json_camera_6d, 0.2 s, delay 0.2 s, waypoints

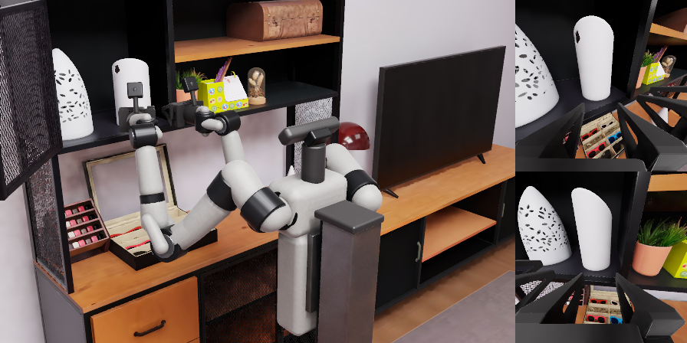R -262 -191 1816, -72 -24 65, 69 -24 68, 52. L -353 -172 1760, -17 -34 93, 99 -6 15, 52. Base. Camera 518, 0 -94 -34
{"right": {"position": [-0.262, -0.191, 1.816], "rotation": [0.004, -0.941, -0.339, 0.693, -0.242, 0.679], "gripper": 0.052}, "left": {"position": [-0.353, -0.172, 1.760], "rotation": [-0.003, -0.940, -0.341, 0.986, -0.059, 0.154], "gripper": 0.052}, "base": [0.000, 0.000, 0.000]}

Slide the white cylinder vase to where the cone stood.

{"done": true}
